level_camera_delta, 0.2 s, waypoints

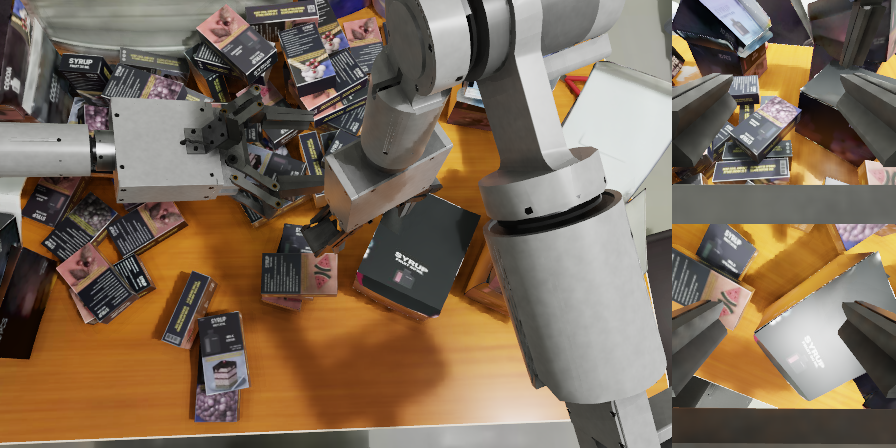R 49 570 164, 0 100 0, 87 0 50, 72. L -13 541 239, 90 40 18, 20 -1 -98, 65. Camera 728, 2 96 28, 100 -2 0

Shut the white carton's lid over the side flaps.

done
